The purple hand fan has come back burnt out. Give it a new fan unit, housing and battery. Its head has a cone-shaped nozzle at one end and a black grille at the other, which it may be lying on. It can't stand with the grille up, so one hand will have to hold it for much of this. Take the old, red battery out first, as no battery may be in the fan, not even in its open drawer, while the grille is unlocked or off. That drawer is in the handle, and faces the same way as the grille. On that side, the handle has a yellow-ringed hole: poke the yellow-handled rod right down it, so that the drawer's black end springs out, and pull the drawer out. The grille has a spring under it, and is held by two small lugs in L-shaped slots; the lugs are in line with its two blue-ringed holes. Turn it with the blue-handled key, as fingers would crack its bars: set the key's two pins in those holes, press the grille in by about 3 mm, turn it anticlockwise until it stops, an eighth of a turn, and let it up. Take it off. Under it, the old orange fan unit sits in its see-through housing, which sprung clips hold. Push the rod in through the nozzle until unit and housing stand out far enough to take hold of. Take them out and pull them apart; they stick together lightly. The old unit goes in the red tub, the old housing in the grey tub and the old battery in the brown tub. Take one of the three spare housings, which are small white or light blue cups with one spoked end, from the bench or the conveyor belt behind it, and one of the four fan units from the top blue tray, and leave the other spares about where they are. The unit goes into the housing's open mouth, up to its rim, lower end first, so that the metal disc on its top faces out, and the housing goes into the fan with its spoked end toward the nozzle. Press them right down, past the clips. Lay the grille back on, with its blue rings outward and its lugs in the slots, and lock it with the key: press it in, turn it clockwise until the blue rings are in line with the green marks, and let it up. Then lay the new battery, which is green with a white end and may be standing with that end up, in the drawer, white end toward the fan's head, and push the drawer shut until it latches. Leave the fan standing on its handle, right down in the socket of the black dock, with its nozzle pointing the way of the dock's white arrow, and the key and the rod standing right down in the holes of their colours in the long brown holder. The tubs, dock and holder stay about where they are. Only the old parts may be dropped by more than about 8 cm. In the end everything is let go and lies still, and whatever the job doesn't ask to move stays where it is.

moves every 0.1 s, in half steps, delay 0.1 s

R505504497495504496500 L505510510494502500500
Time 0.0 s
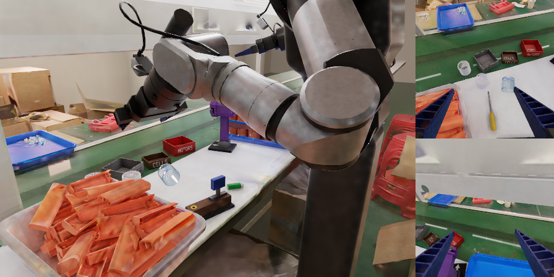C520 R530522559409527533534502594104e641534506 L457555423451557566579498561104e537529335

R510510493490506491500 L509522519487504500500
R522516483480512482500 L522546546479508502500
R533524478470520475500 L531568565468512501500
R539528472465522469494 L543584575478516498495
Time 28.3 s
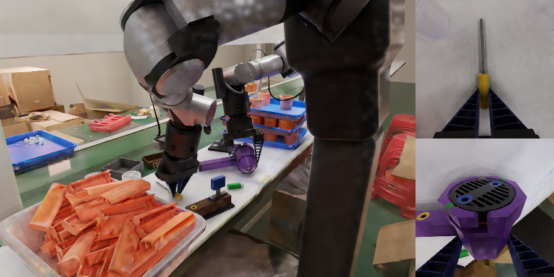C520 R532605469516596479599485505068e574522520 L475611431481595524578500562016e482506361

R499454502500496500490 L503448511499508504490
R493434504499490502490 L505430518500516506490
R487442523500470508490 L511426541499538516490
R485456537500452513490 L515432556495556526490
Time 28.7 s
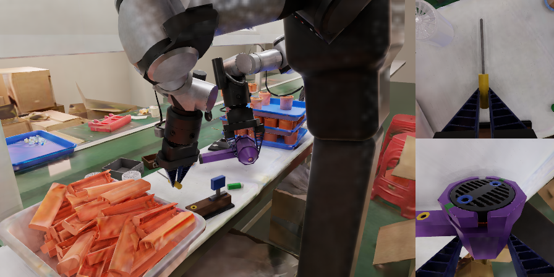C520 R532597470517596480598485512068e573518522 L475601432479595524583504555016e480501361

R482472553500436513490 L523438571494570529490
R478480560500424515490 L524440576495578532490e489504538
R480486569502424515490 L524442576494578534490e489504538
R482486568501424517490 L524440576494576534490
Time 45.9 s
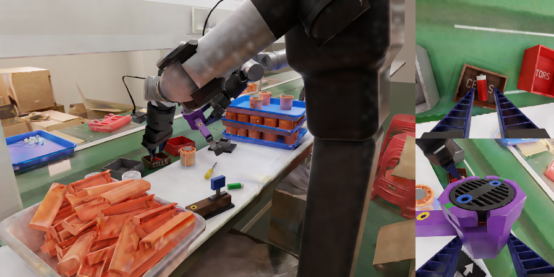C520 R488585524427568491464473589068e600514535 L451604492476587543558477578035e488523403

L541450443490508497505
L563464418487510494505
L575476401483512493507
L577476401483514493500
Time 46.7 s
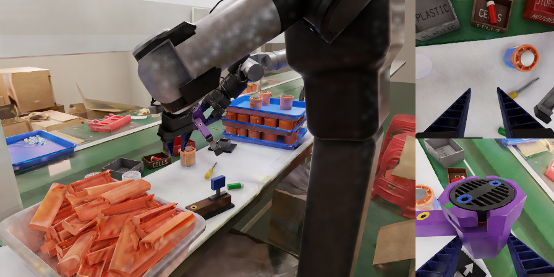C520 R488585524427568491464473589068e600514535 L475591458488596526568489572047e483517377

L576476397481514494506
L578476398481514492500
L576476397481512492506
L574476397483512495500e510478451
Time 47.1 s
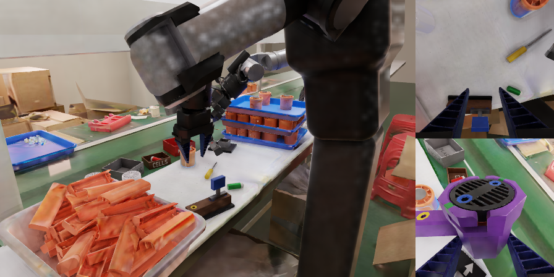C520 R488585524427568491464473589068e600514535 L491586436494599513575496566054e483512366

L566480409485512496506e508480457
L558482421487510494500
L538488447490506497500
L525492466492502498500
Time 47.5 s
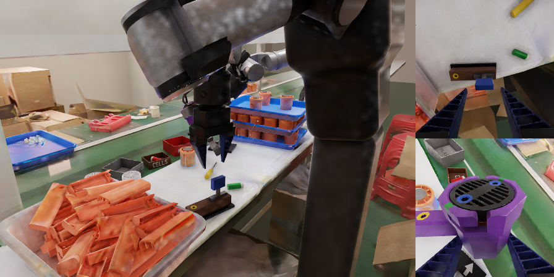C520 R488585524427568491464473589068e600514535 L503582419498600503580500560060e484508358

L513496485
L504498495
L501500498e496490499
Le497490497
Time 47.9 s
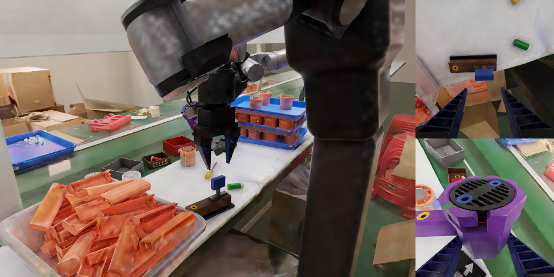C520 R488585524427568491464473589068e600514535 L505581416499600500580500560060e484507357

hold
hold
hold
L500514500
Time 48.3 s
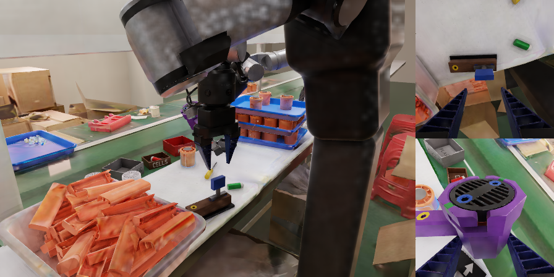C520 R488585524427568491464473589068e600514535 L505581416499600500580501560060e484506357

L499526502
L501542502
L501550504499500498500
L502544499
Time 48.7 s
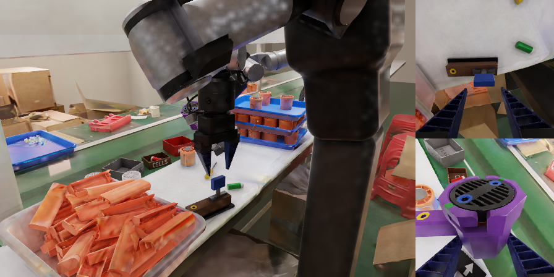C520 R488585524427568491464473589068e600514535 L505587417499600500580501561060e485509357

L501534498
L501526498
L500524500
L500516500498502499460
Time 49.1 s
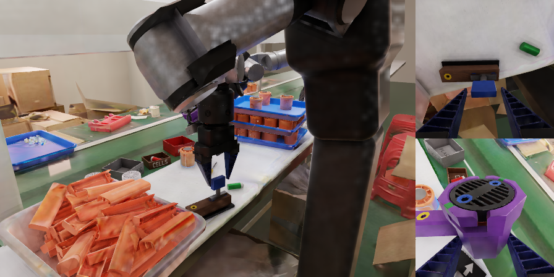C520 R488585524427568491464473589068e600514535 L505594417500600500579500561060e486512358

L500508500498502499460
L498502499500502500460
L498502499500502500461
L500502500500500500461
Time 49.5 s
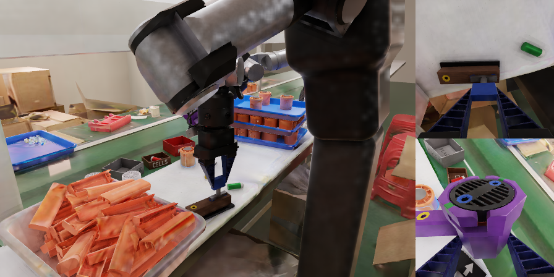C520 R488585524427568491464473589068e600514535 L505595417500600499579500561040e487513358

L500500500500500500461
R505504489498496499490 L500476500502500501490
R511506478498492501490 L500454500503500503490
R522514452499486504490 L498436527510510503490
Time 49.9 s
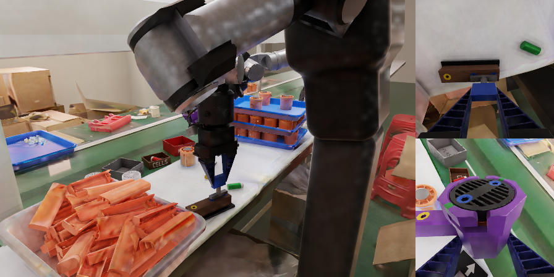C520 R488586523427568489462474589068e601514535 L505592417500600499580500561040e486512358

R533520428497480503490 L501430552516520503490
R547530401495472503490 L498432587526534505490
R552530392494470505490 L500438608531544507490
R555534383493468504490 L503440620534546506490
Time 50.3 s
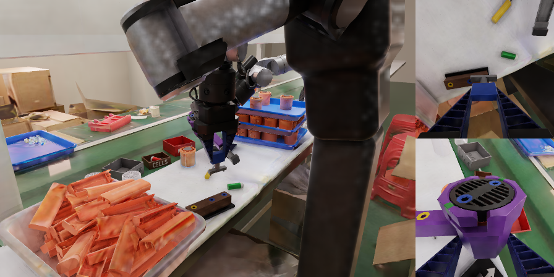C520 R495590507428565476449474582068e604516535 L505579429499599513589496545040e482508362

R555532383493468504490 L503440618532546505490
R548528399494472505490e512518489 L501440617532544505490
R543524410494476505490e507518490 L501440617534544506490
R529516438495484503490 L502468592524532503490
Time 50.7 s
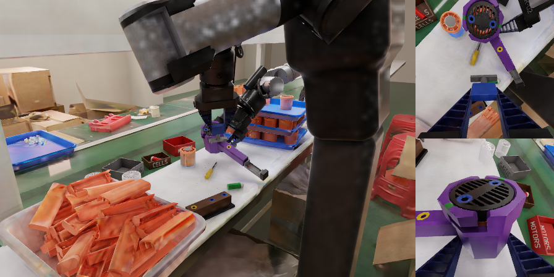C520 R505596486433561459434474570068e607518533 L506567453503594535599492511040e479508371

R518510459498490501490 L501498567514518502490
R507502483 L501508532506508500490
R502500492 L501502511
Le504508501
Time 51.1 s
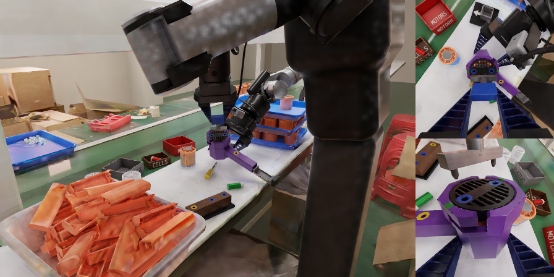C520 R508598479435560454430475566068e607519533 L507566464507590543600493498040e479509376

hold
hold
hold
hold
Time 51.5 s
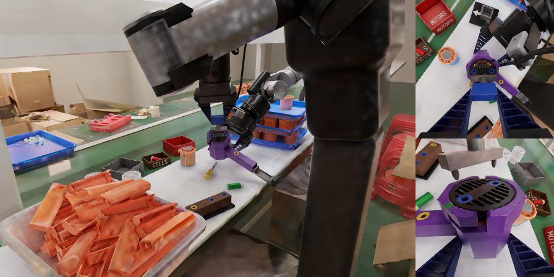C520 R508598479435560454430475566068e607519533 L507566464507590543600493498040e479510376

L498510506
L497520512499502502490
L502522509
L502516507
L502514507
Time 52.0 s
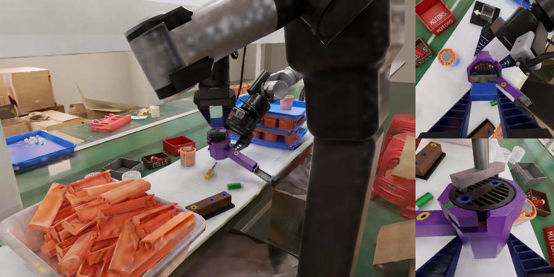C520 R508598479435560454430475566068e607519533 L506569466507590543600494497040e480512377

L502514507
L503510503
L502504501
hold
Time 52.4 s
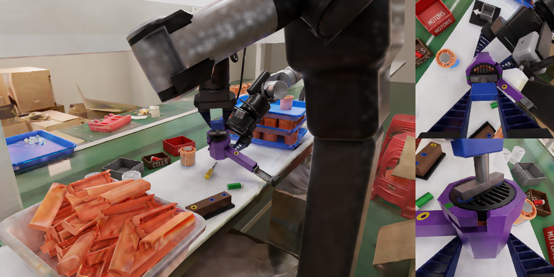C520 R508598479435560454430475566068e607520533 L506571467507590543600494497040e480513378

hold
L503506503
L505512506498500499490
L503510505496484491490
L499504502496468484490
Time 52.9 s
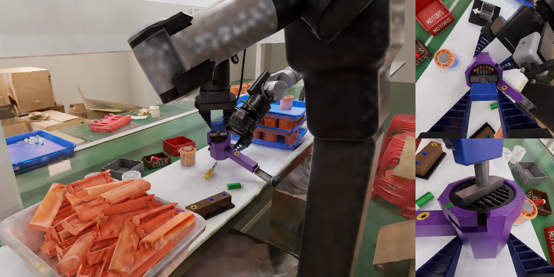C520 R508598479435560454430475566068e607520533 L507572468507590542600493499040e481514379

L500500500495450476490
L500500500494438469490
L499500502496440472490
L500500500495444474490
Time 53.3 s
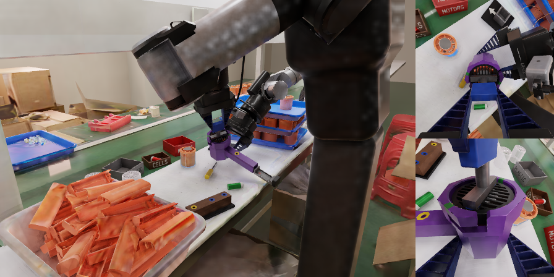C520 R508598479435560454430475566068e607520533 L507572468508590542591476535040e483518379

L500500500496456478490
L500500500497468482490e516524496
L500500500498476487490e513520498
L502500501498482491490
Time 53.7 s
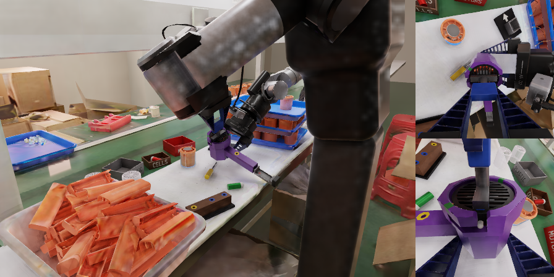C520 R508598479435560454430475566068e607520533 L506572468508590542573466559040e485521378

L499490496499492496490
L498480491500500500490
L499474489
L499476489
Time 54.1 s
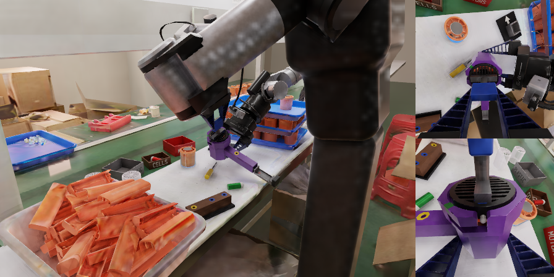C520 R508598479435560454430475566068e607520533 L506570467508590542570465562040e485521377

L499480489
R504504501 L498484491
R504504501 L499490496
R504504501 L500496500
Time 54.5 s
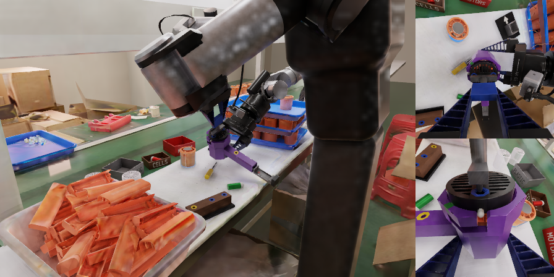C520 R508597479434560454430474566068e607520533 L506566465508590542570465562040e484520376

hold
hold
hold
L499482489
L497466480
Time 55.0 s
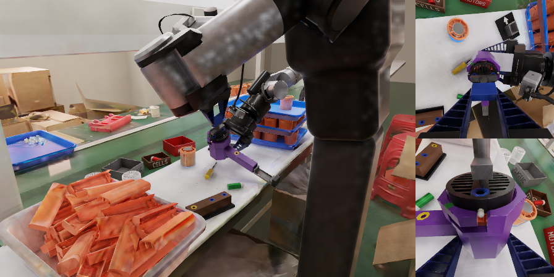C520 R508598479435560454430475566068e607520533 L506566465509590542570465562040e484519376

L495480453493504504490
L497504426484506506490
L499536402476508505490
L498554391473510507490
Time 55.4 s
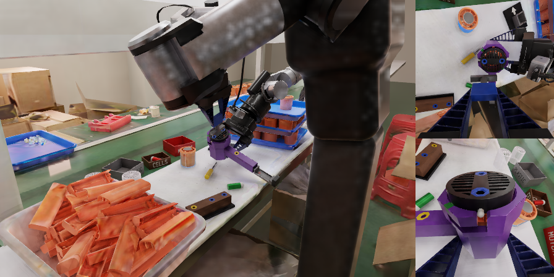C520 R508598479435560454430475566068e607520533 L505564453507594534572471563040e483515371

L502564384469510508490
L502564386469510508490e505474456
L504562387469510508490e503474459
L500562385469510508490
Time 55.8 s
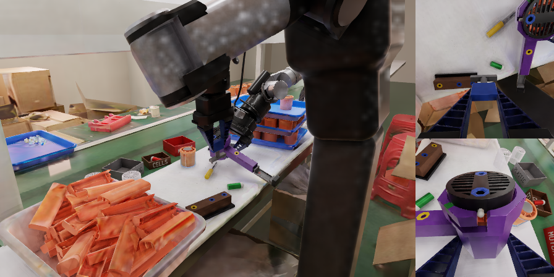C520 R508598479435560454430475566068e607520533 L505577431503599513577489563040e484512362

L504560422480508505490
L505558456489504501490
L504534480
L502512492
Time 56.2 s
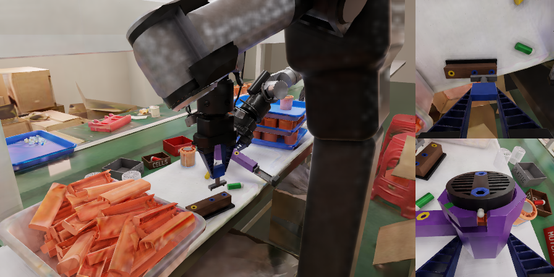C520 R508598479435560454430475566068e607520533 L505588417500600501579499561040e486511357

hold
hold
L500514500
L500526500500498500490
L502526499
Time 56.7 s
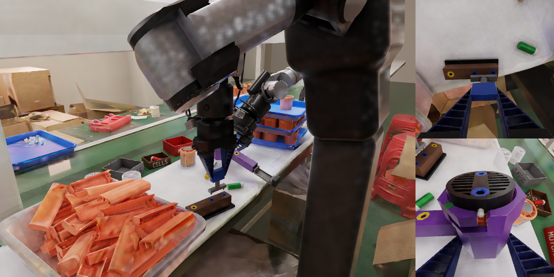C520 R508598479435560454430475566068e607520533 L505590417500600500579499561040e487512356

L502518499
L502514499
L502516499
L502510501
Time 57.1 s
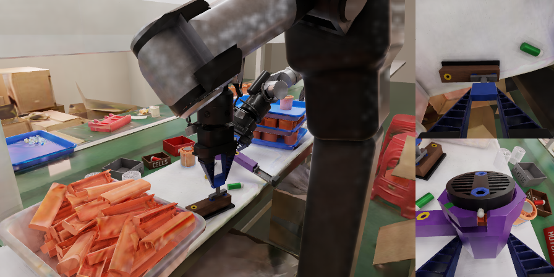C520 R508598479435560454430475566068e607520533 L505594417501600500579499562040e488514356

L500504500e495496503
hold
hold
hold
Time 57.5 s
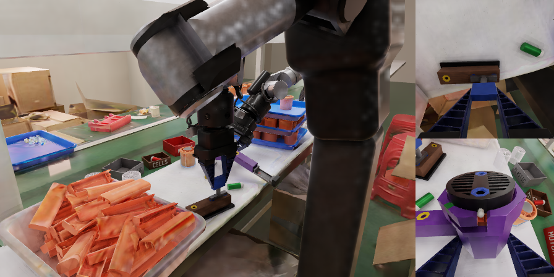C520 R508598479435560454430475566068e607520533 L505595417501600500579499561040e488514357

hold
L501500498500500500521
L500500500500500500521
L500500500500500500519
hold
